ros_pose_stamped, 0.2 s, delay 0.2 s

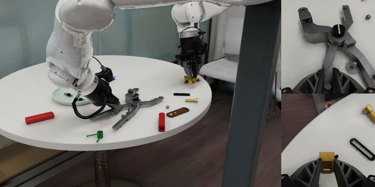R 303 -275 54, -21 6 -98, 29 96 -1, 22. L 420 61 18, -12 -70 -71, -98 17 0, 12. Camera -180 770 465, 53 -75 -39, -82 -58 0
right_pose: {position: {x: 0.3027, y: -0.2754, z: 0.0542}, orientation: {x: -0.146, y: -0.983, z: -0.013, w: 0.107}}
right_gripper: {position: 0.0220}
left_pose: {position: {x: 0.4196, y: 0.0612, z: 0.0181}, orientation: {x: 0.594, y: -0.708, z: 0.245, w: 0.293}}
left_gripper: {position: 0.0120}

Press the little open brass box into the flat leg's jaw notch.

right_pose: {position: {x: 0.3356, y: -0.1687, z: 0.0758}, orientation: {x: -0.113, y: -0.986, z: -0.013, w: 0.120}}
right_gripper: {position: 0.0000}
left_pose: {position: {x: 0.4193, y: 0.0609, z: 0.0181}, orientation: {x: 0.594, y: -0.708, z: 0.245, w: 0.293}}
left_gripper: {position: 0.0000}
